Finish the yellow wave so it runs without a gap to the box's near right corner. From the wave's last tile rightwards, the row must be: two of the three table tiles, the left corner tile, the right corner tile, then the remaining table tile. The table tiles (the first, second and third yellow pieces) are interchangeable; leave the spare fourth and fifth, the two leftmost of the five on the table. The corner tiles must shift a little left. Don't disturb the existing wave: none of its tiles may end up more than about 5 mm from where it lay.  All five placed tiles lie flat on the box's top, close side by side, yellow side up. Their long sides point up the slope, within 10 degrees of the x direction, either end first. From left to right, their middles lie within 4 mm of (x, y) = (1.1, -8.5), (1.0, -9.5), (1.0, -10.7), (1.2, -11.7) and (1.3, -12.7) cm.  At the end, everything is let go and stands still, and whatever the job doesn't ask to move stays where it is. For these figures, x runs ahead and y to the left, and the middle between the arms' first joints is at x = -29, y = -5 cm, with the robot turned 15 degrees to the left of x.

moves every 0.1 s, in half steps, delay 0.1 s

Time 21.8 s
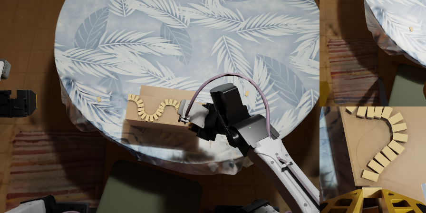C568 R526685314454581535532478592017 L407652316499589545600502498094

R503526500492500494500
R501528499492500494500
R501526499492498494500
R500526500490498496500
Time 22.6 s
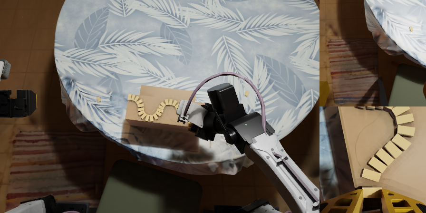C568 R526689314456584532532481593017 L407652316499589545600502498094

R493510499
R494510500
R496510499
R496508499
R496506499
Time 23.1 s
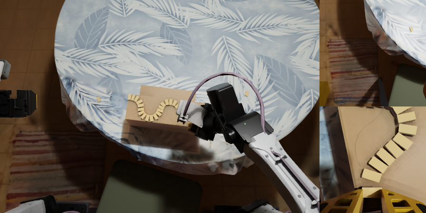C568 R526690314456584531532482593017 L407652316499589545600502498094

R496504499
hold
hold
hold
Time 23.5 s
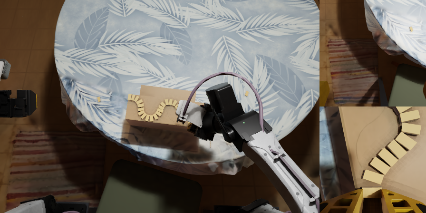C568 R525690314456584530531483593017 L407652316499589545600502498094

hold
R500496500
R501494501
R501494501
R499494501
R499494501
R500494500
R500494503
R500494503
R500494503
R499494501
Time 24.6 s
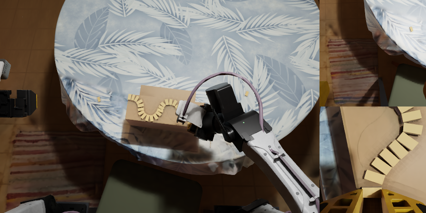C568 R525690314456585530531484594017 L407652316499589545600502498094

R499494501
R500496503
hold
hold
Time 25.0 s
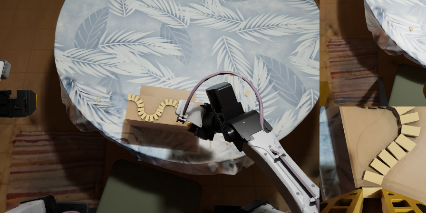C568 R525690314455584530531483594017 L407652316499589545600502498094

hold
hold
R500500500501500501514
R500500500501500501510
hold
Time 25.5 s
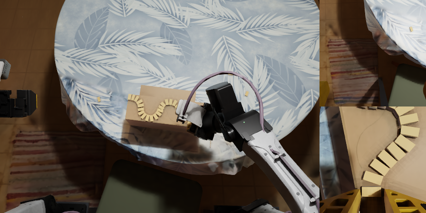C568 R525690314455584530531483594025 L407652316499589545600502498094

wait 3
R500484497506500503500
R503468494511500506500
R503462494513500507510
R501466493511500506510
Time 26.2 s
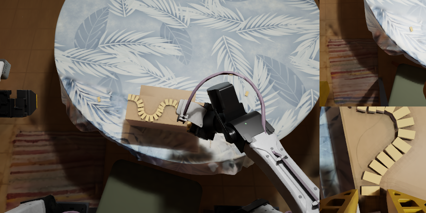C568 R525686314453582534531480593031 L407652316499589545600502498094

R501480493507500504505
R503486494
R517484514499512501500
R529480533492526500500
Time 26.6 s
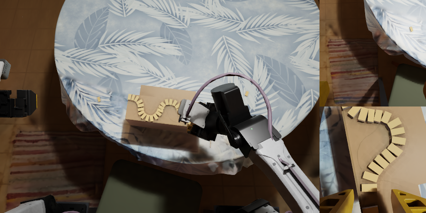C568 R525683314452580536532477592036 L407652316499589545600502498094

R543478555487532498500
R550486571487534498500
R553496574487534496500
R556502571487532496500
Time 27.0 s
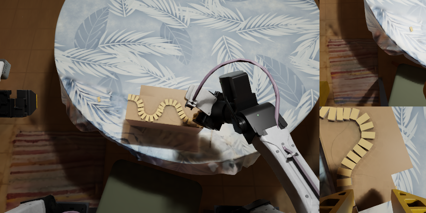C568 R532680323458582538545483588036 L407652316499589545600502498094

R557502573487532496500
R560504575486532497500
R560508575486532497500
R559512574486532497500
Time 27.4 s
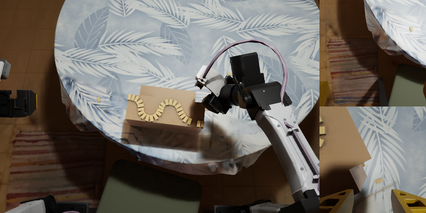C568 R541680336464585538557487581036 L407652316499589545600502498094

R559514571487532496500
R560514573487532496500
R562514571487532496500
R563516573486532497500
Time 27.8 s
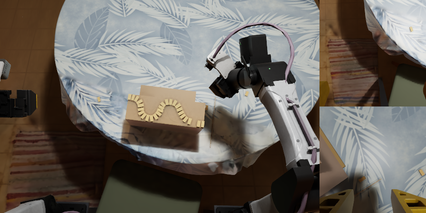C568 R548682346469587538566491574036 L407652316499589545600502498094

R563518573486534497500
R563520573484534496500
R562520571484534496500
R563522573486534494500
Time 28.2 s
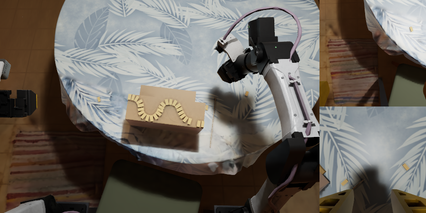C568 R557683358475590536576495565036 L407652316499589545600502498094

R563526573487534496500
R565530571487534496500
R556550557486534494500
R548572546486536494500
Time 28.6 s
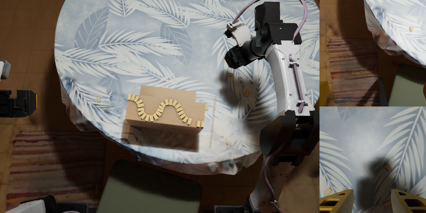C568 R565686370481592534585498553036 L407652316499589545600502498094

R541582533483534494500
R531590520482536496500
R525594512484538496500
R521586504486536494500
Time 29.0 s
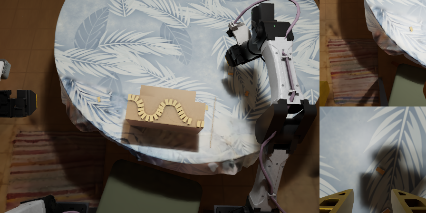C568 R569698376487594530591500541036 L407652316499589545600502498094

R517590492480536494500
R514588489480536494500
R514584489480534494500
R510570487482526496500
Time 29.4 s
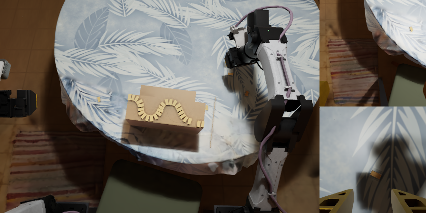C568 R571708376493596527597501525036 L407652316499589545600502498094

R507562490484526496500
R504556490484524496500
R503552492486524494500
R503550492486522494500
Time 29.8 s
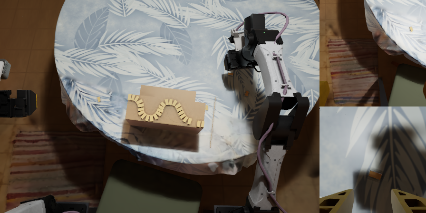C568 R572713376495597523599502515036 L407652316499589545600502498094

R503542494487520493500
R504538496486526494500
R504534496483532494500
R506530497486530494500
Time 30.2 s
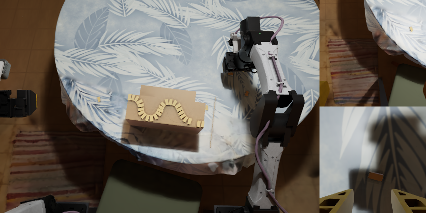C568 R572717375497598518600502507036 L407652316499589545600502498094

R506524500490522493500
R504518499493514493500
R503514497496508493500
R503516497496506493500
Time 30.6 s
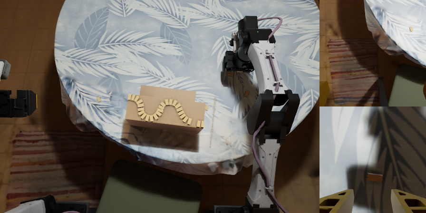C568 R572718375499599515600502497036 L407652316499589545600502498094

R503516494496506493500
R501516496496504496500
R503514497
R503510497
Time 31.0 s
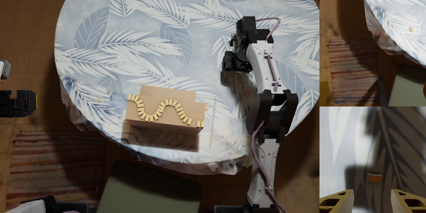C568 R572719375501599514600500496036 L407652316499589545600502498094

R501504499
R500496500
R500494500
R500494500
R500494500
R501494501
R500494500
R500496500
R500496500
R500496500
R500502500500506500500
R500508503500512503500
R500516503500518503500
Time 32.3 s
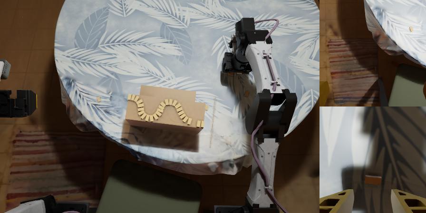C568 R572721375502599513600499494036 L407652316499589545600502498094

R500522503499522504500
R500524500497518503500
R500528500496512501500
R500532500496506501500
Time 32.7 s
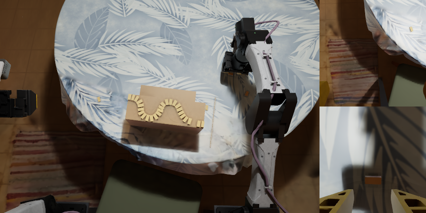C568 R572721375502599513599500486036 L407652316499589545600502498094

R501536499494504500500
R500536497494502500500
R500538497494502500500
R501532499
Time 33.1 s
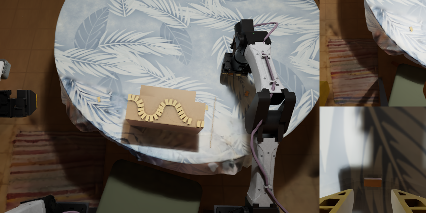C568 R572723374502599511599500485036 L407652316499589545600502498094

R500530500
R500526500497502500495
R500522500497502500495
R500520500497502500495
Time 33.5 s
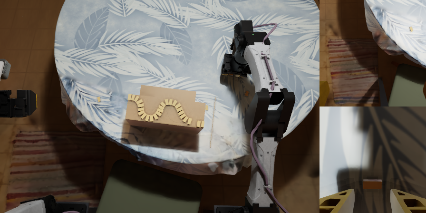C568 R572725374502600510599500484033 L407652316499589545600502498094

R500520500497502500495
R500518503497500500495
R500510503500500500495
R500500503503500500495
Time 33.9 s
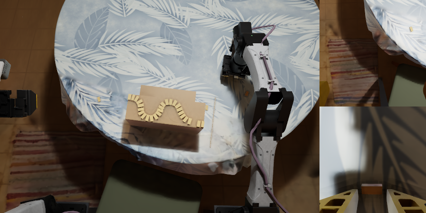C568 R572727374502600508599500484027 L407652316499589545600502498094

R500500500500500500495
R500500494497500500495
R500498494499500501495
R499498499500500500495
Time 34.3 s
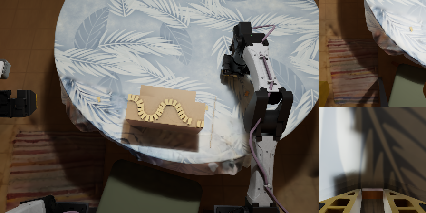C568 R572727375502600510599500484019 L407652316499589545600502498094

R500500494499500501495
R500498494499500501495
R500500494497500500495
R500500494497500500495
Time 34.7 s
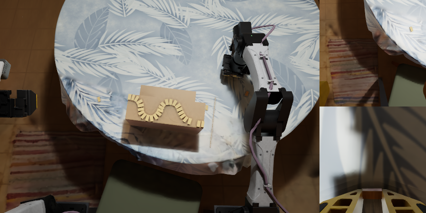C568 R572727375502600510599500484017 L407652316499589545600502498094

R501498499500500500508
hold
hold
hold
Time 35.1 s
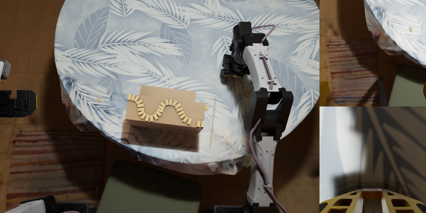C568 R572727375502600510599500484017 L407652316499589545600502498094

R500482503503500500500
R500466506507500499500
R500456508510500499500
R500444511511500500500
R493422504516484499500
R489400500518468496500
R469378474521452496500
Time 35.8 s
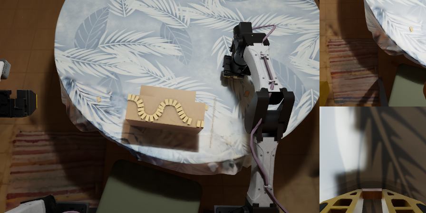C568 R572723372502600508599499488017 L407652316499589545600502498094

R449368454521444496500
R433372434520440494500
R426378430520438494500
R427388426517440494500
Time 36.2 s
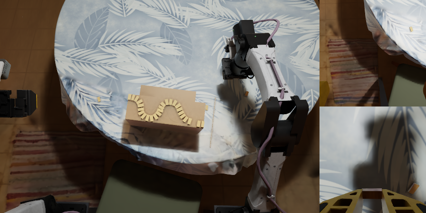C568 R566708361501599513599498511017 L407652316499589545600502498094

R431394425517440494500
R433398420517440494500
R433400415514440494500
R440416422513448496500
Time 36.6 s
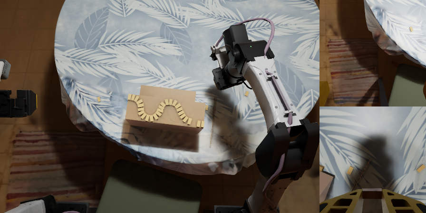C568 R553691345498598518590494542017 L407652316499589545600502498094

R445434433513454496500
R451450436511460497500
R466464454509470497500
R465472453509470497500
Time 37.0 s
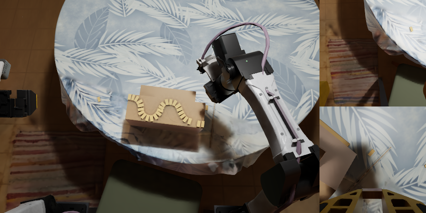C568 R545684335496598521581491558017 L407652316499589545600502498094

R461478446510468496500
R454480436510464496500
R455482440514460497500
R464484452514462497500
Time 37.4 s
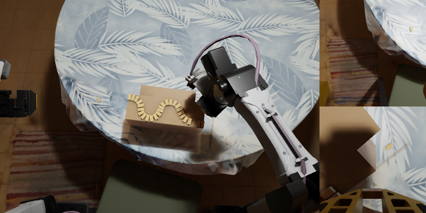C568 R538682322493598520568490572017 L407652316499589545600502498094

R469490463513466496500
R476490479511474497500
R479492487513474499500
R482492490513474499500
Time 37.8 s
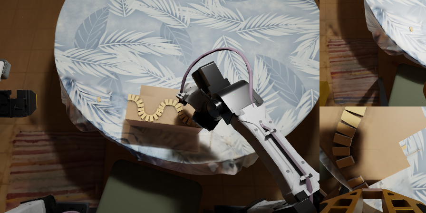C568 R534683316492598520558488580017 L407652316499589545600502498094

R482492490513474499500
R482490493511476500500
R483490497511478500500
R487488501511482500500
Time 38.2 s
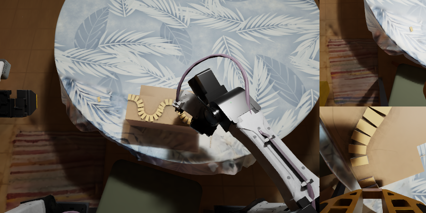C568 R532684313491597521549486586017 L407652316499589545600502498094

R484490501511476500500
R484492501513466499500
R484494501513464499500
R486490503511472500500
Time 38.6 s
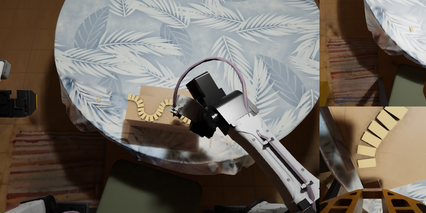C568 R531686312490597522537484591017 L407652316499589545600502498094

R489486506510482501500
R489484508508488503500
R490484507508492503500
R490484507510492504500
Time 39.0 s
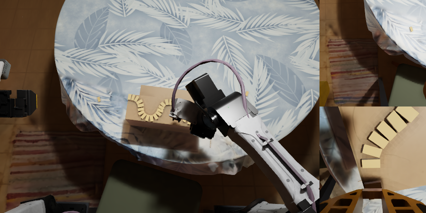C568 R531686311490597522532483593017 L407652316499589545600502498094

R490484507510494504500
R491486506506496503500
R494494503
R496496504
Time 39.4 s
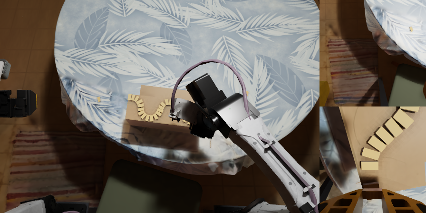C568 R530685312488596524530480593017 L407652316499589545600502498094

R496496504
R497496503
R497496503
R499496504
R499496504
R499496504
R497498503
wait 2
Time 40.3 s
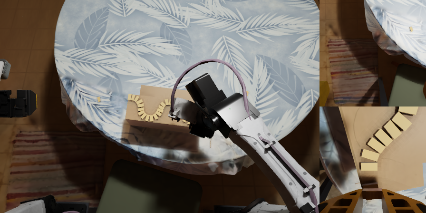C568 R530684312488596525530480593017 L407652316499589545600502498094

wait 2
R497512503497500500500
R494522503493500499500
R496522501493500499500
R496524501493500499500
R494520500493500499500
